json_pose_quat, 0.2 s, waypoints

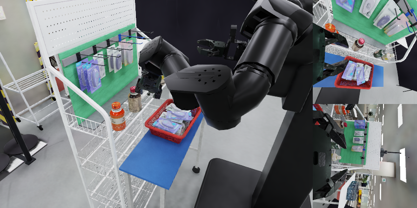R 340 -233 278, 99 15 7, 14 -99 9, 89. L 427 158 148, 36 -51 -79, -93 -28 -24, 50. Camera 50 872 618, 36 -76 -54, -91 -42 0
{"right": {"position": [0.340, -0.233, 0.278], "rotation": [0.023, -0.679, -0.080, -0.730], "gripper": 0.089}, "left": {"position": [0.427, 0.158, 0.148], "rotation": [0.090, 0.735, -0.594, 0.315], "gripper": 0.050}}

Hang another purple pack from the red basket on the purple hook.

{"left": {"position": [0.420, 0.156, 0.144], "rotation": [0.020, 0.569, -0.756, 0.323], "gripper": 0.051}}
